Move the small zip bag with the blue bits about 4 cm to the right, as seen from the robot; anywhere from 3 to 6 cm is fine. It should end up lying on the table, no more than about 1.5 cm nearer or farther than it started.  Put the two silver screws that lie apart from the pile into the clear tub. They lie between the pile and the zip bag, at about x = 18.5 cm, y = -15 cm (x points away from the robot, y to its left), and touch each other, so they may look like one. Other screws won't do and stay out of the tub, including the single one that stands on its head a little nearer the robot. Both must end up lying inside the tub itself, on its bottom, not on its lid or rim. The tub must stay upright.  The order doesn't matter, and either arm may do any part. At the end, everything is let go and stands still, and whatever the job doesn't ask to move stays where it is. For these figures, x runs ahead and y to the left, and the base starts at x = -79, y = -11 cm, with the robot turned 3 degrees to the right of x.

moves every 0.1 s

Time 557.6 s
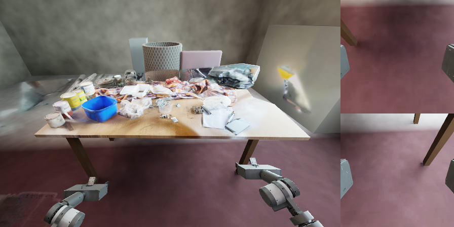C534 R600670374502566575600499498086e605632249 L398687357499570572600499502086e394635233 E500534

R500498500e501499501
R501493501499502503500e504498504 L499502499
R501485503498503506500e507496509 L499502499
R500478504498503507500e511494513 L499502499
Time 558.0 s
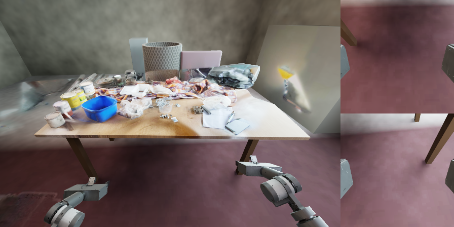C534 R600666375500567574600505495086e607631252 L398687357499570572600499502086e394635233 E500534

R497472502497503509500e514492516
R494468499496502510500e516490518
R492464496495502510500e518487521
R489462490493501509500e520485522
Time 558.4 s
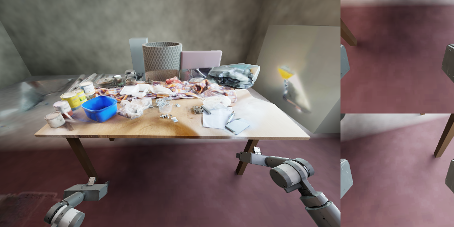C534 R596651374493572569598518491086e613626260 L398687357499570572600499502086e394635233 E500534

R488462484492499508500e521482522
R488463477491498507500e521480521
R489466470490497504500e521479520
R493469465490496501500e521477519
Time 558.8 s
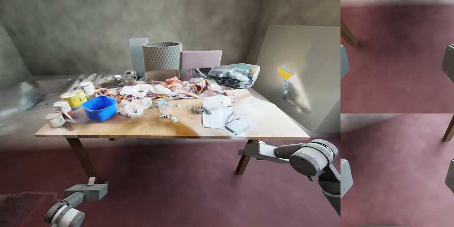C534 R591636362484580557596525492086e622617270 L398687357499570572600499502086e394635233 E500534

R498473460489496498500e521476517
R504477457489497496500e520476515
R509480457490497494500e518477512
R514483458491497492500e516478510
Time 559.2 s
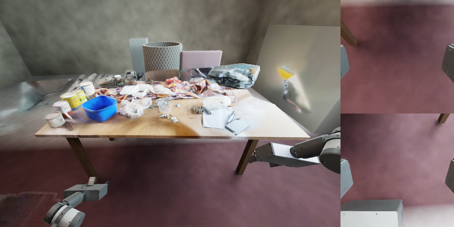C534 R593626343488589543598517493086e630607276 L398687357499570572600499502086e394635233 E500534

R518486462492498491500e515480508
R519489467493498491500e513482506
R517491473495499492500e510486504
R514493481497500494500e507490503
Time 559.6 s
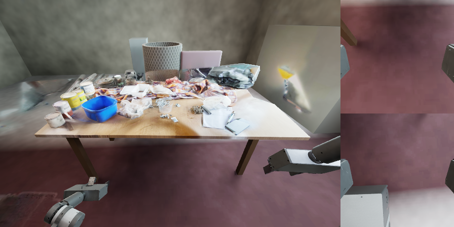C534 R600621330499594534600503495086e635601278 L398687357499570572600499502086e394635233 E500534

R509496489498500496500e504494501
R503499496e502497501
hold
hold
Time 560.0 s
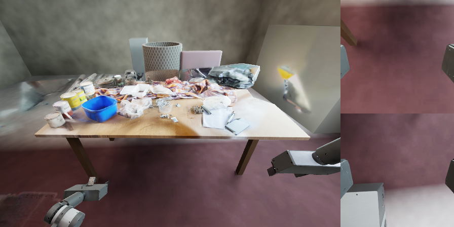C534 R602621328501594533600500495086e636599279 L398687357499570572600499502086e394635234 E500534

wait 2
B505500504
B510499509
B515499512
B518499512
B519499515
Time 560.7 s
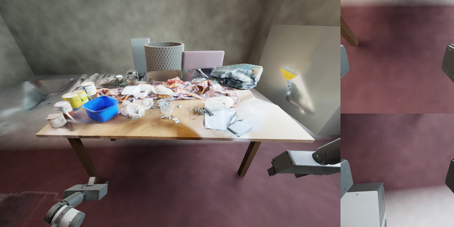C533 R605618329502594533600500494086e639597279 L402685358499570572600499502086e397632235 E500534

B519498516
B519498516
B519498516
B519498516
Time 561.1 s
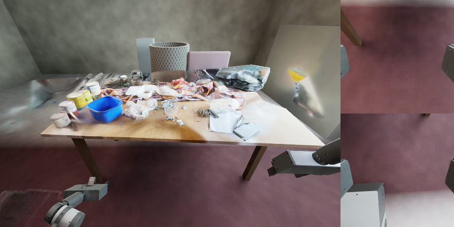C533 R609620331501594533600500495086e644599282 L406687359499570572600499502086e402635235 E500534

B519498516
B519498516
B519497516
B519497516
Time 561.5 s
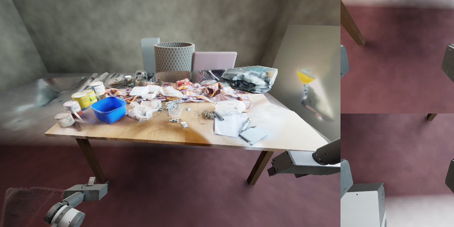C534 R605622329501594533600500494086e639601279 L401689358499570572600499502086e398636234 E500534

B519497516
B519498516
B519498516
B519498516
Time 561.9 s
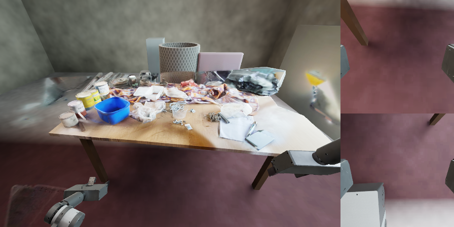C534 R603622330501594533600500495086e638601281 L400689358499570572600499502086e396636235 E500534

B519498516
B519498516
B519498516
B519499516
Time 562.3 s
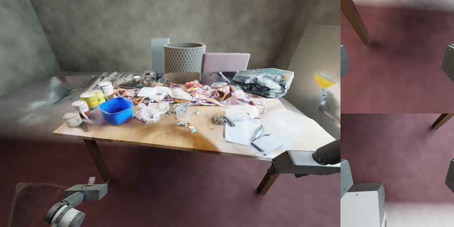C534 R605620329501594533600500494086e639598279 L401686358499570572600499502086e397634234 E500534

B519499516
B519499516
B519500517
B519500517
